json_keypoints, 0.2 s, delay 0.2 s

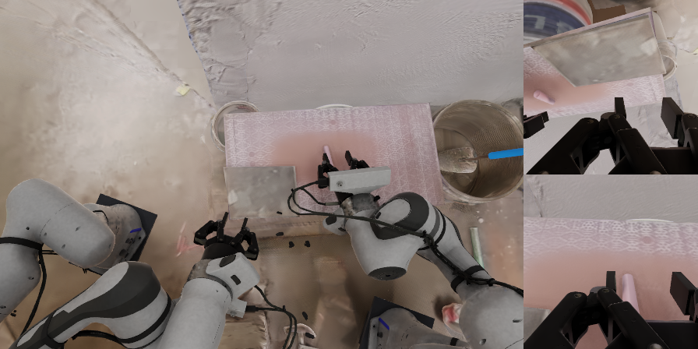R 388 -73 384, 72 38 -58, 46 -89 -1, 57. L 136 112 458, 65 5 -76, -7 100 0, 42. Camera 120 71 1242, 18 3 -98, 34 -94 4
{"right": {"points": [301.0, -118.7, 453.2, 370.4, -39.1, 384.5, 405.2, -107.3, 383.4]}, "left": {"points": [57.7, 106.6, 549.0, 134.0, 143.0, 458.4, 138.3, 81.3, 458.4]}}

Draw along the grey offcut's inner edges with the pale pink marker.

{"right": {"points": [286.0, -162.8, 509.2, 355.2, -83.7, 439.8, 390.7, -151.4, 440.0]}, "left": {"points": [57.8, 106.5, 549.0, 134.0, 143.2, 458.4, 138.5, 81.1, 458.3]}}
